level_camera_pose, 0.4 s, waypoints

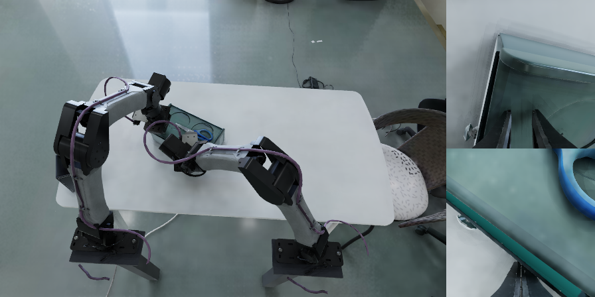R -104 875 471, -13 85 51, 99 9 11, 0. L -200 834 577, 6 98 17, 24 -18 95, 16. Camera 918, 2 86 51, 100 -2 0
R474719368487585551599509511000 L450709394506598517524482595016

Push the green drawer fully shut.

R476718369488584553599509508000 L450711395506598517522482596015
